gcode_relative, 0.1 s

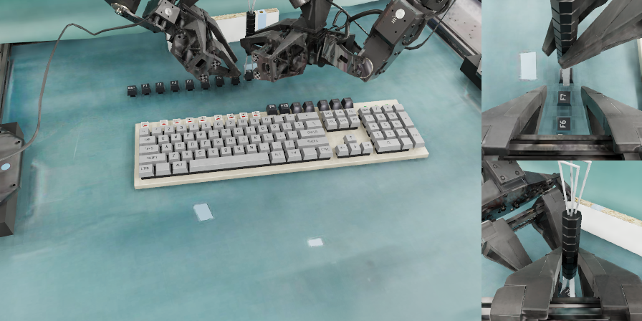R 161 8 96, 76 63 -13, 64 -77 -1, 11. L 162 34 42, -5 -75 -66, -100 7 1, 31. Camera -447 179 487, 65 -17 -74, -24 -97 1

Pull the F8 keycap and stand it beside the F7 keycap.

T1 G91 G1 X0.0 Y0.0 Z0.0 A0.0 B0.0 C0.0 S0.0
T2 G91 G1 X0.0 Y0.0 Z0.0 A0.0 B0.0 C0.0 S31.6
